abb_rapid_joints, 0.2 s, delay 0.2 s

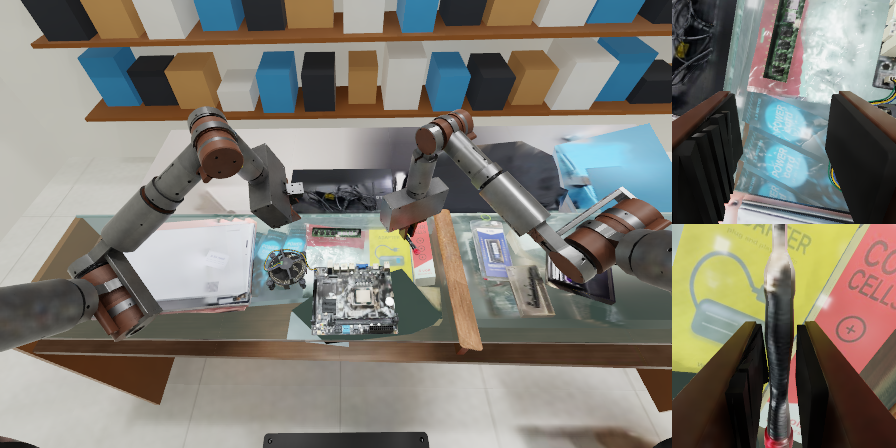R joints -42 84 63 -63 26 104 10, 646 -166 31, 1 0 -100, 40 -92 1, 12. L joints -128 -90 133 -99 -27 102 16, 632 110 143, 22 -30 -93, -97 -17 -17, 35. Torso joints 534. Base. Head 0 52. Camera 155 -1 684, 62 2 -78, -1 -100 -3
T_ROB_R: MoveAbsJ [-42.0,83.5,63.2,-63.3,25.8,104.0,10.5], vmax, fine, tool0;
T_ROB_R: g_MoveTo 12.4;
T_ROB_L: MoveAbsJ [-128.0,-89.7,132.6,-99.5,-26.5,101.9,16.3], vmax, fine, tool0;
T_ROB_L: g_MoveTo 34.7;
Set_torso [534.0];
Set_base [0.0,0.0,0.0];
Set_head [0.0,51.5];

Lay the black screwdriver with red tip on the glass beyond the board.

T_ROB_R: MoveAbsJ [-42.4,83.6,63.1,-62.8,25.6,103.0,10.2], vmax, fine, tool0;
T_ROB_R: g_MoveTo 0.0;
T_ROB_L: g_MoveTo 35.1;
Set_head [0.0,51.4];
